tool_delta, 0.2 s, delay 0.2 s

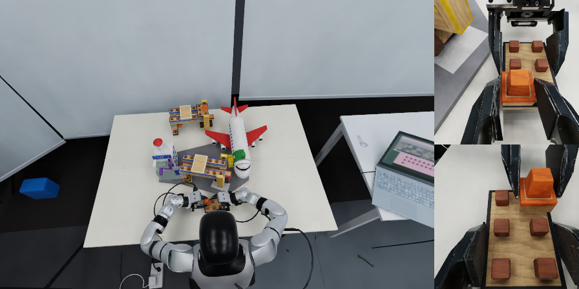R -43 1127 336, -87 48 -14, -17 -3 98, 63. L -80 1104 345, 84 51 16, 17 2 -98, 31. Camera 1153, -2 85 52, 100 2 0

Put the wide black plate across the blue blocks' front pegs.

R469490506502493507488 L496500503500499500488
